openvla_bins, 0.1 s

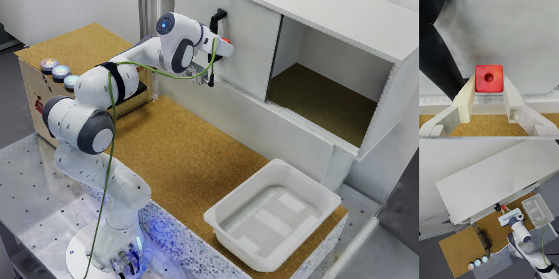R 48 -339 1654, 54 1 84, 73 49 -48, 34. Camera 1437, 6 -75 -66

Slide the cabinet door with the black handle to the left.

141 143 120 127 128 128 0
